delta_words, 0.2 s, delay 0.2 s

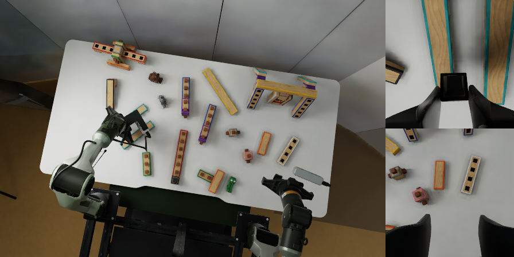R 308 1056 -50, 12 90 42, 95 2 -31, 45. L -280 1232 147, -11 99 11, 54 15 -83, 31. Camera 1295, 0 99 11, 100 0 0

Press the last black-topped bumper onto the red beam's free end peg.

R right 0 tipaway 0 open 1 L right 72 up 11 away 22 tipaway 8 ccw 3 tipright 14 close 31
